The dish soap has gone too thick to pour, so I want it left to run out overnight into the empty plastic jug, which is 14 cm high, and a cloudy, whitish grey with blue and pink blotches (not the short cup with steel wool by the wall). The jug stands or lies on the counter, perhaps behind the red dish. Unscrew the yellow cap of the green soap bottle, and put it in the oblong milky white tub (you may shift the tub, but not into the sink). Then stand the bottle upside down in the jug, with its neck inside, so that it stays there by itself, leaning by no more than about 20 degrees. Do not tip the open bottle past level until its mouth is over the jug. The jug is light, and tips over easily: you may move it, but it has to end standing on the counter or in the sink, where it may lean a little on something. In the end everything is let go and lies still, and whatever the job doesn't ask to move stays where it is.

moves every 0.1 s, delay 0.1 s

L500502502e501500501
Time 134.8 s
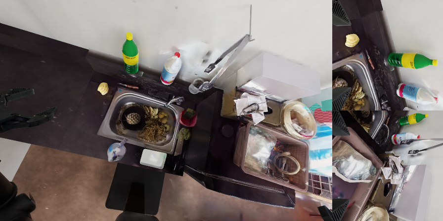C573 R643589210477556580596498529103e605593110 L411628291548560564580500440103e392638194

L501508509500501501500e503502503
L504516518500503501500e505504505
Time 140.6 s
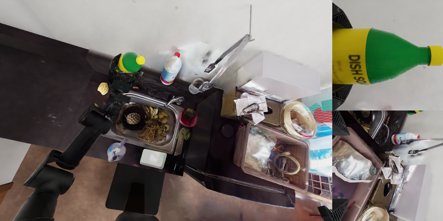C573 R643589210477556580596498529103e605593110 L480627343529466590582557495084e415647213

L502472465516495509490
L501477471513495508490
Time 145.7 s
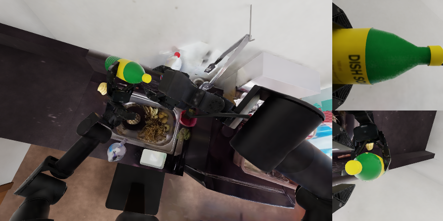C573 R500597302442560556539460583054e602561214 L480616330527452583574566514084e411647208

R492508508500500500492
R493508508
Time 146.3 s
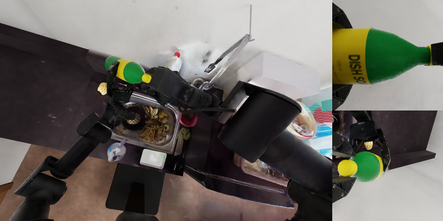C573 R497600305442559556539460583028e599562216 L480616330527452583574566514084e411647208

R500500500500500500472
R500500500500500500472
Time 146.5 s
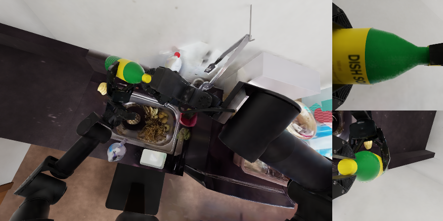C573 R497600305442559556539460583028e599562216 L480616330527452583574566514084e411647208

R500500500500500500472
R500499500514486487490
R500499500527472474490
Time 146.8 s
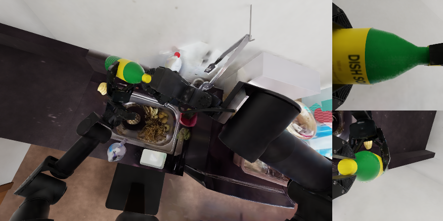C573 R497600305442559556528450582028e600561216 L479616330526452584574566514084e411647208

R501500498531469470490
R501501498531469470490 L502501499
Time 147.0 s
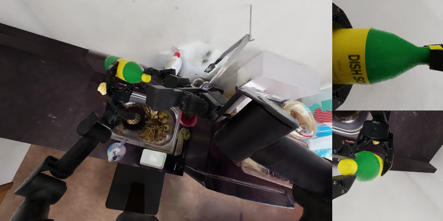C573 R497600305442559556495429570028e600559214 L479616330526452583574565514084e411647208

R502501498531469470490 L502501499
R502501499531468470490
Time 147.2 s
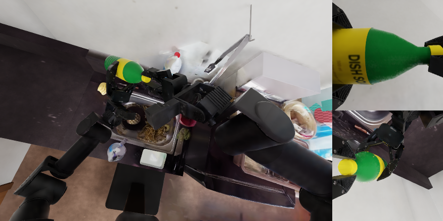C573 R497600305442559557464419547028e601557213 L480616330527452583574565514084e411647208

R502500499530468470490
R501500499530469470490
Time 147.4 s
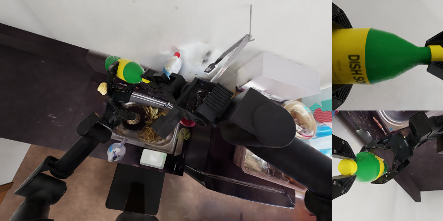C573 R498600305442559556437424516029e600554212 L480616330527452583574566514084e411647208

R500500499531469471490
R499500499531468470490
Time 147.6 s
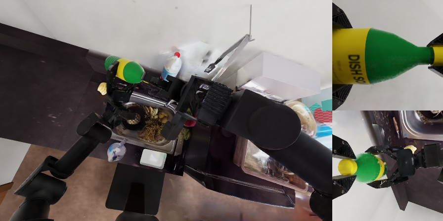C573 R499600305442558557422440482029e597550212 L479617331526452584574566514084e411647208

R503496495517482483490 L502498499
R508491491503496496490 L502498499
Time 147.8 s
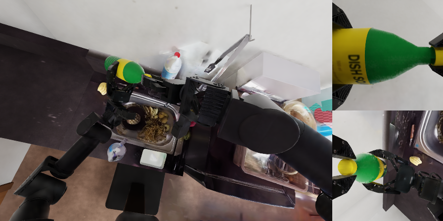C573 R499600304442559556419456462029e596548212 L480617330527452584574566514084e411647208

R514484486
R518480482
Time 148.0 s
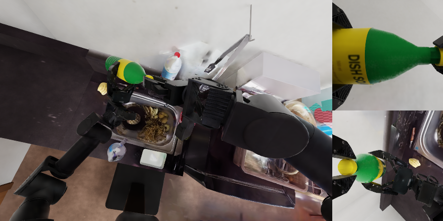C573 R502598301442560556419456462029e598546209 L480617330527452583574566514084e411647208

R512485489
R503493497
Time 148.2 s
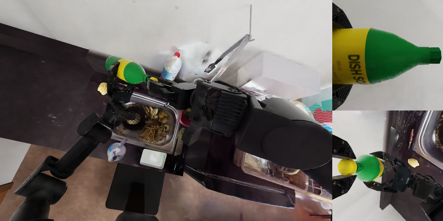C573 R505594299442559556419456462028e600545207 L480616330527452583574566514084e411647208

hold
hold
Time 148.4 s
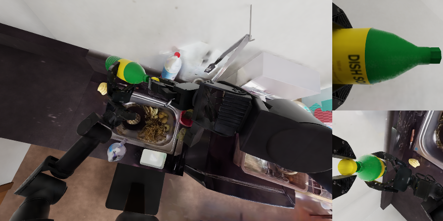C573 R505594299442559556419456462028e601545206 L480616330527452583574566514084e411647208

hold
R500519497495501500490e499504504
R503572489482504498490e495516516
R507638470466507495490e489534531
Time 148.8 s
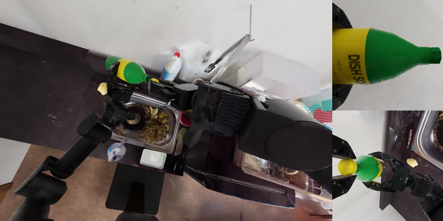C573 R505604297444565551417453469028e599548209 L480616330527452583574566514084e411647208

R506603475476505496490e492527522
R509620453471506494490e490536524
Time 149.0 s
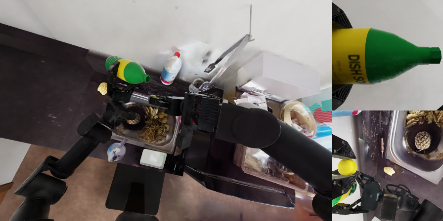C573 R506631290448577538415451483028e598554214 L480616330527452583574566514084e411647208

R513659413457509490490e483553531
R512623426467504492490e488542522
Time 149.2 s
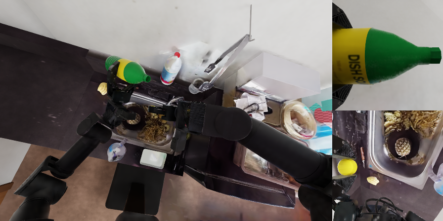C573 R508660275455588518411454503028e595562219 L480616330527452583574566514084e411647208

R513604412469503491490e487544517
R517609387463506488490e483553516
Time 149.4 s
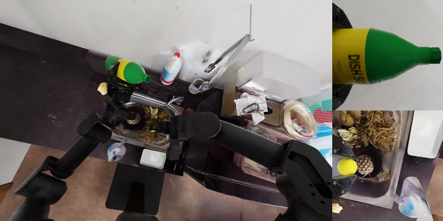C573 R510677262459591503410459513028e592572224 L480616330527452583574566514084e411647208

R514580409474502491490e488540510
R512550430481501493490e491530505
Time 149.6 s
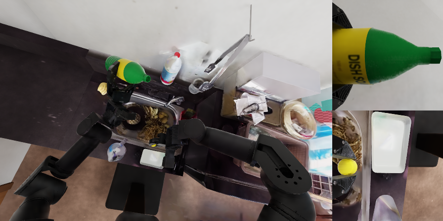C573 R514697238467592481407471523028e589580226 L480616330527452583574566514084e411647208

R509535445485501494490e491524504
R507524462491500496490e495516502
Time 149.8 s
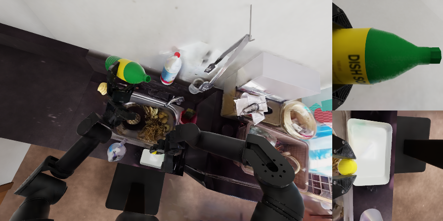C573 R516705227470591471406478526028e588584227 L480616330527452583574566514084e411647208

R502506491
hold
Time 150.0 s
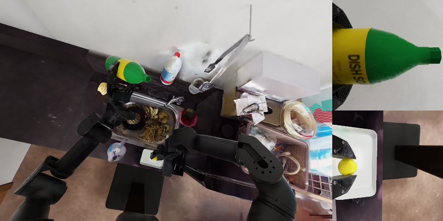C573 R516706225471591470406479527028e588586227 L480616330527452583574566514084e411647208

hold
hold
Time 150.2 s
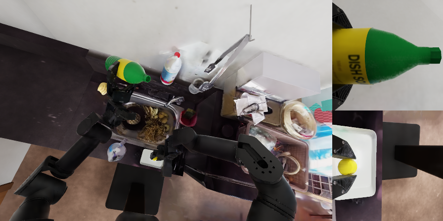C573 R516706225471591470406479527028e588586227 L480616330527452583574566514084e411647208

hold
L496507496501501503490e493498497
L488529486502501511490e478492489
L478559470503503521490e460484480
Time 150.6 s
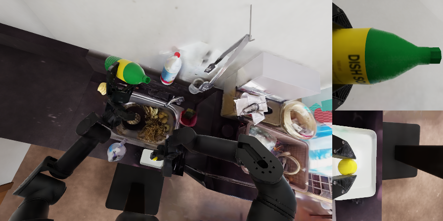C573 R516706225471591470406479527028e588586227 L478619328530451582571569516084e407645206

L472586451502509529490e448473473
L466602433500515533490e442462473
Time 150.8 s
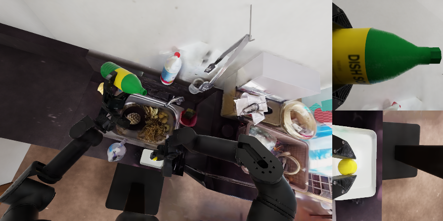C573 R516706225471591470406479527028e588586227 L473634318544455577557581515084e398640202

L458608419495520533490e443452478
L452602410490523531490e450447485
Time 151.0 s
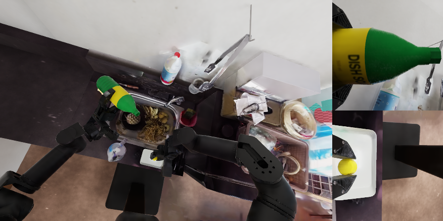C573 R516706225471591470406479527028e588586227 L466655302564468570539592507084e387632197

L449585411488523527490e461449492
L453562426488519521490e473458499
